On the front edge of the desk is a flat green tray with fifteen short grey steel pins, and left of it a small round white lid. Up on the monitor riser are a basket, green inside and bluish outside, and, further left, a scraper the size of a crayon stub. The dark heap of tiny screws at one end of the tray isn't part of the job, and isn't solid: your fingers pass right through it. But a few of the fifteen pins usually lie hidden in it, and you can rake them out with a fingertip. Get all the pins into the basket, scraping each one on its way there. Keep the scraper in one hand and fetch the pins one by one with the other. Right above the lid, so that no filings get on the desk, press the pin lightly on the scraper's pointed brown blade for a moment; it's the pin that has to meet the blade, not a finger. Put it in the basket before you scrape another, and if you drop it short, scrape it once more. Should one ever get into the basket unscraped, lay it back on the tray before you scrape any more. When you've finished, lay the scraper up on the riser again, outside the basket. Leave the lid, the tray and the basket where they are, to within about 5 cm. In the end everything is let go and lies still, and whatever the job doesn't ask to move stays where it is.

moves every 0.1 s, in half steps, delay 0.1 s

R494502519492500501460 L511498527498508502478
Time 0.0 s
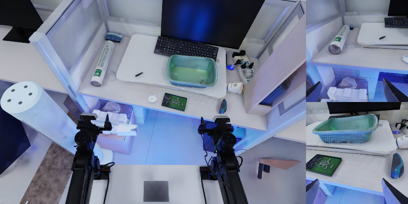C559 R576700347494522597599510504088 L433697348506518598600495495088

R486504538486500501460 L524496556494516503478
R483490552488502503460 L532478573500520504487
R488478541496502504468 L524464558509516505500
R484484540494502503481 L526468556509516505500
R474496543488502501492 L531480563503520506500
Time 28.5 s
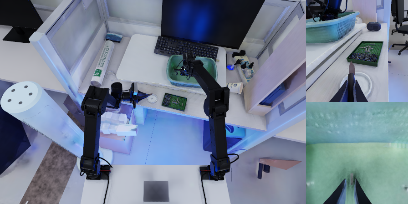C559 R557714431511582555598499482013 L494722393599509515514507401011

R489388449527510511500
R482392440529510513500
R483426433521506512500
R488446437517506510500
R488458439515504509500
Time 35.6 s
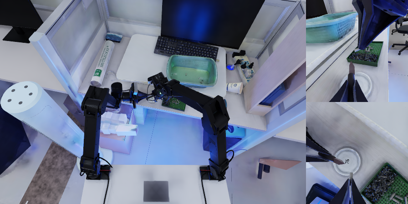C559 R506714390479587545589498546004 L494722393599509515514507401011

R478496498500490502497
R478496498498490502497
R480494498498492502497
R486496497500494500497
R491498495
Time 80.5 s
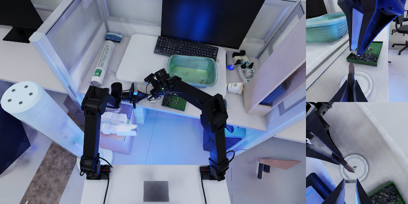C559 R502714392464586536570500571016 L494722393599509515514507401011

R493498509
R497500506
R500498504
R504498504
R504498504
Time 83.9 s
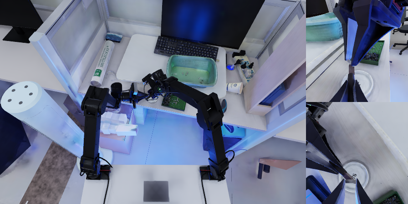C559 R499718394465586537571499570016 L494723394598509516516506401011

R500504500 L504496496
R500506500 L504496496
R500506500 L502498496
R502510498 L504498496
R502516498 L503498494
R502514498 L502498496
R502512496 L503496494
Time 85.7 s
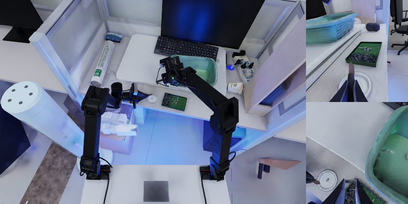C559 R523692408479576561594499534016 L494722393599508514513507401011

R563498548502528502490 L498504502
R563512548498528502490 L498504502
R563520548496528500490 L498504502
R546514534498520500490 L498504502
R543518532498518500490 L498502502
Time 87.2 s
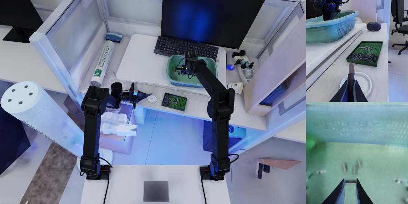C559 R555708430507580559599500489016 L494722393599509515514507401011

R523526510498508498490
R523520510498508498490
R519514508500506500490
R517510506500504500490
R515512509500504500490
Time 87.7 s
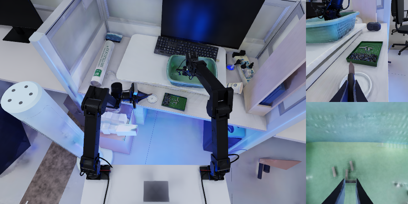C559 R559712431509581557599499485016 L494722393599509515514507401011

R513516507498504498490
R513514507
R513508505500504500490
R511502505
R506500503
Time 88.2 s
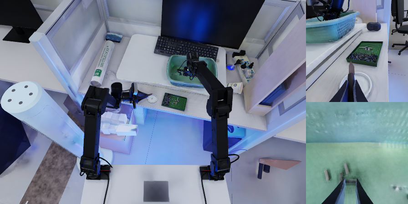C559 R561715432510582556599499483016 L494722393599509515514507401011

R504502502
R504502502
R504502502
R504502502
R504502502
R504502502
R504502502
R504502502
R504500502
hold
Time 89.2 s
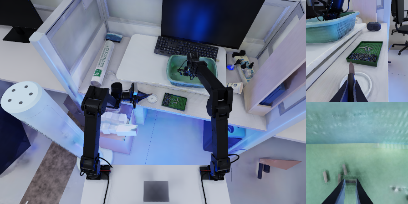C559 R561715432511582556598499483016 L494722393599509515514507401011

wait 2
R500498500500500498514
R500496500500500498507
R493458487512490497505
R485422473524480496500
R478396462536472496500
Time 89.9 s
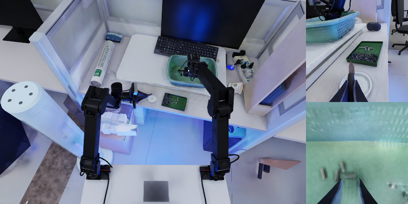C559 R562711428511580559599497486023 L494722393599509515514507401011

R470394459540466498500
R466426447534466499500
R468446443530468497500
R471458453524474498500
R471464451524474500500
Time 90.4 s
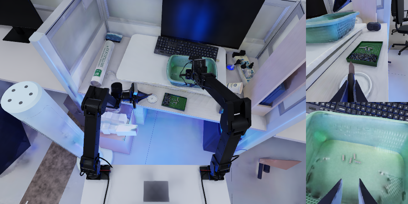C559 R557695416497563578600496507023 L494722393599509515514507401011

R470472439524472500500
R470474441522474500500
R468484443520472500500
R468500439520470500500
R467510437518470500500
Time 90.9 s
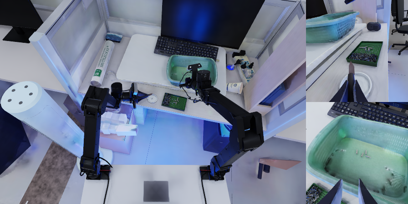C559 R553693401482552584597494524023 L494722393599509515514507401011

R469526453512472501500
R470542467508476501500
R473558471504476500500
R478540480502482500500
R480542486500484500500
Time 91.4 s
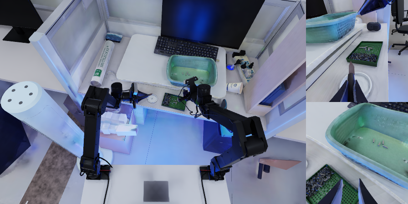C559 R548704392469549581592493539023 L494722393599509515514507401011

R481554490496484500500
R480572486492484501500
R483550488496486500500
R485538491496488500500
R485532493496490500500
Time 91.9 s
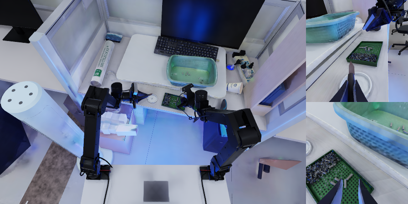C559 R545717389463553576588495547023 L494722393599509515514507401011

R487536493494492501500
R489530493496492502500
R489524493496492502500
R489518495498492502500
R491516495498494500500
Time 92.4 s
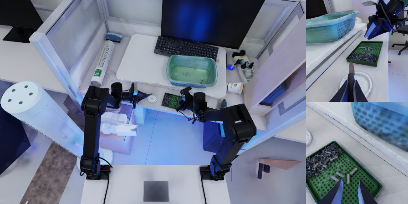C559 R544724388460556573587497550023 L494722393599509515514507401011

R491514495498494500500
R491516495498494500500
R491516495498494500500
R491510495498494502500
R491504495
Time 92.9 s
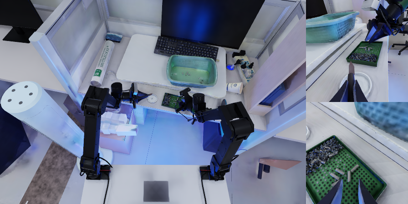C559 R544727388460558571586498550023 L494722393599509515514507401011

R492500497
R492500497
R492502497
R494500497
R494500497
R494500497
R494500497
R492500497
R492500497
R496500496
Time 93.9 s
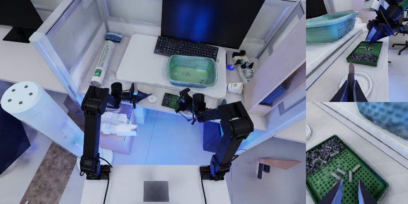C559 R543727388459558571586498551023 L494722393599509515514507401011

R496500498
R496500496
R496500496
R496500498
R496500498
R496500496
R496500496
R496500498
R496500498
R496500498
R496500498
R496500498
R496500498
R496500498
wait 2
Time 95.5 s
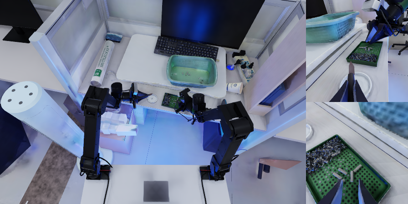C559 R543727387458557570585499552023 L494722393599509515514507401011

R498506502500500500487
R498510504498500498487
R498514504498500498492
R499514506496500498500
R499516506
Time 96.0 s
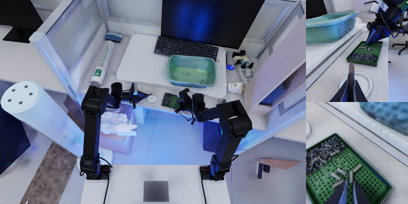C559 R543730388458559569585499552011 L494722393599509515514507401011

R499514506
R498514504498500498500
R500500500
R500500500500500500500
hold
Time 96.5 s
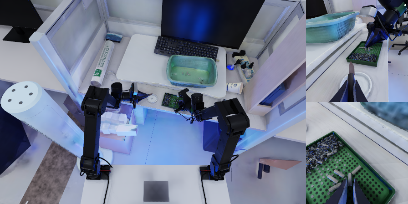C559 R542731389458559569585499552010 L494722393599509515514507401011

hold
hold
R500502498500500500490
R500502498500500500490
hold
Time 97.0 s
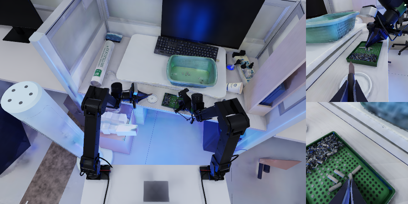C559 R542731389458559569585499552004 L494722393599509515514507401011

hold
hold
R504482496498500498497
R507462491496500498497
R469442493495506494497
R430434499495508492497
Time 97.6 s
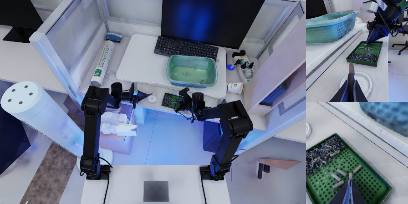C559 R541725389460560569585498552004 L494722393599509515514507401011

R415452499493512493497
R432472499489516493497
R440484500487516493497
R466492499489512495497
R464494500492512497497
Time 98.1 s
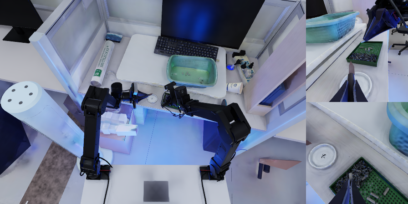C559 R522717388466566567588497548004 L494722393599509515514507401011

R450490501492512497497
R436484503492512497497
R460490500494510497497
R474494501496510496497
R474494503496508498497
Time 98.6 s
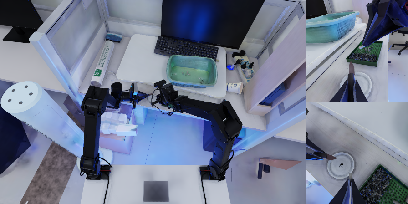C559 R511716388471570565590498543004 L494722393599509515514507401011

R470490503
R476492500
R482494502
R486494503498504500497
R488492503
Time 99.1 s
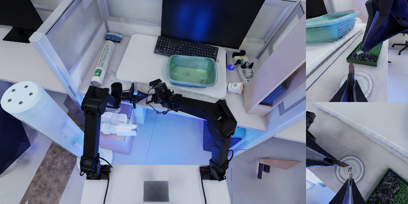C559 R504715389471571565591499542004 L494722393599509515514507401011

R488492503
R488492501
R488494501
R494494503
R500496502
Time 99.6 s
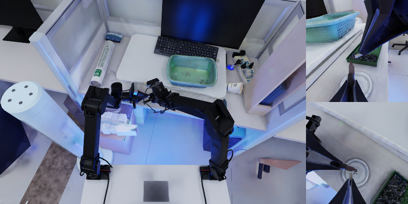C559 R501714389471571564591499542004 L494722393599509515514507401011

R504494504
R504494504
R502494504
R502494504
R504496504
R504496504
R504496504
R504496504
R502496504
R504496504
R502496502
R502496502
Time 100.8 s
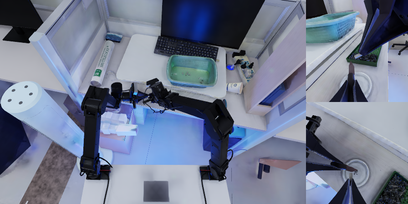C559 R501714389472571564591499541004 L494722393599509515514507401011

R502496502
R502496502
R502496502
R500496502
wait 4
R498500504
R495504511
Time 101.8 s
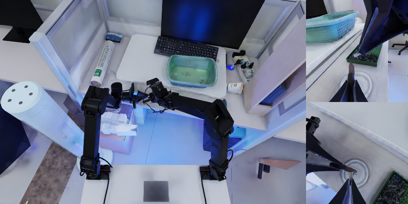C559 R501713389472571565591499541004 L494722393599509515514507401011

R493508513
R495510513
R497506512
R499510508
R500514502
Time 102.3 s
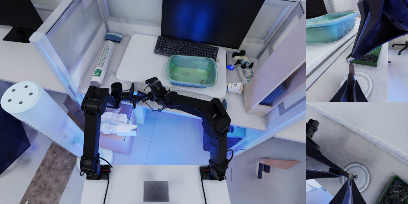C559 R500715392473571565592499540004 L494722393599509515514507401011

R500516500
R502514500
R502516500
R504518498
R504522496
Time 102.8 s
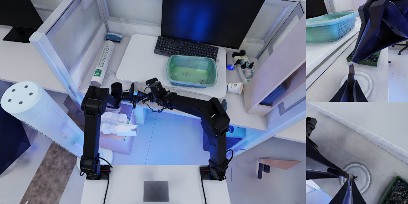C559 R500717392472570566592499540004 L494722394598509515515506401011

R505524493
R507528491
R500500500500500500497
R500500500 L502496498
L502496498
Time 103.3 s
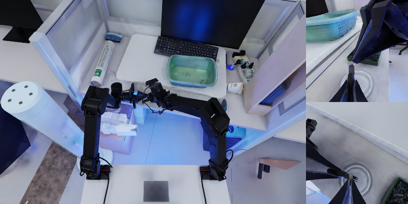C559 R500717392471568567592500540004 L494722394598509515515506401011

R502506498
R502506498
R502512496
R504516496
R504516496
R504516496
R504514496
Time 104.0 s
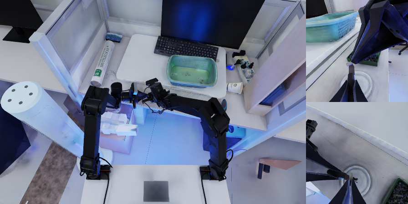C559 R500717392471568568592500540004 L494722394598509515515506401011

R504512496
R525476508496502498497
R548440517494504501497
R564412532496506502497
R565398542503508506497 L497506506
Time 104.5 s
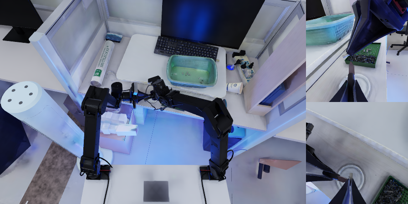C559 R507708396474569567593501536004 L495721393599508512512507401011

R565412546502508504497 L497506506
R567422549500508502497 L496506504
R563448550498508500497 L496506504
R561470546496508498497 L498504502
R557488544494508499497
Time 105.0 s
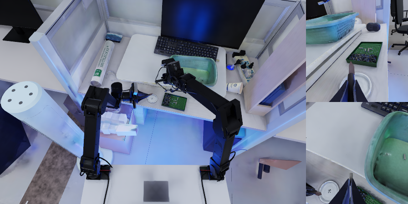C559 R523691409479568570596502526004 L494722393599508514514507401011

R531498525
R531506529496502498497
R538514538494504497497
R553518551492508497497
R539512532494506497497
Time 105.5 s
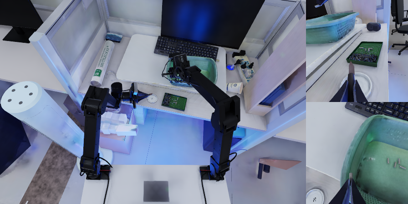C559 R533693418485572568598502520004 L494722393599508515514507401011

R531518529494504499497
R534526537494504499497
R545536546492504497497
R537524528494504497497
R530526523494502499497
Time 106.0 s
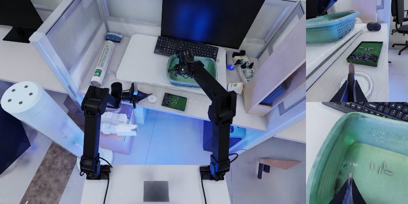C559 R543699427491576564599500513004 L494722394599508515514507401011

R531534529492502499497
R536546535490504499497
R534536523492504497497
R522528514494502499497
R515524513
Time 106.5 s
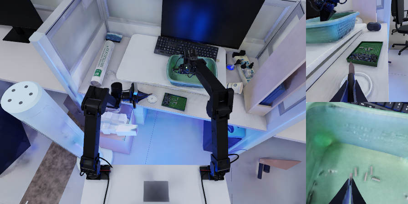C559 R550707432495580560600499509004 L494722393599509515514507401011

R515528513496500500497
R515524513
R513516511498500500497
R507512509498500500497
R505510508
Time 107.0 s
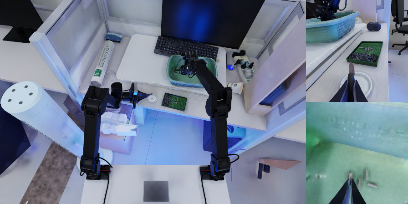C559 R553713435496581558600499508004 L494722393599509515514507401011

R509512505496500500497
R511512505
R509512505
R504508502
hold
